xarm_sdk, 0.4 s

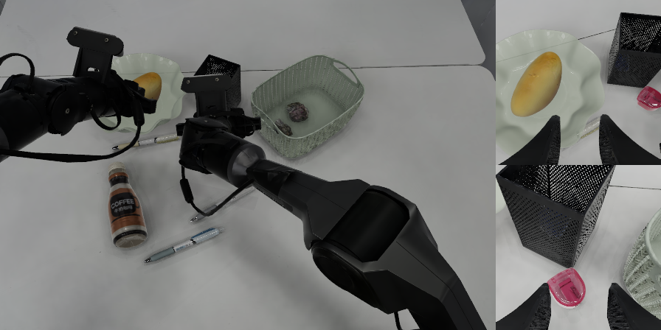R 481 34 89, 72 -7 -69, 1 -99 12, 37. L 462 183 185, 68 -18 -71, -27 -96 -1, 25. Camera 22 -14 695, 51 0 -86, 1 -100 0
right.set_servo_cartesian([481.1, 34.3, 88.5, 170.4, -45.7, 7.6])
right.set_gripper_position(319)
left.set_servo_cartesian([461.7, 183.4, 185.2, -179.0, -44.9, -16.6])
left.set_gripper_position(215)

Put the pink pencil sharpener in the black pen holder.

right.set_servo_cartesian([481.2, 40.1, 68.8, 167.5, -46.2, 10.0])
left.set_servo_cartesian([461.7, 183.3, 185.1, -178.9, -44.8, -16.8])
left.set_gripper_position(202)
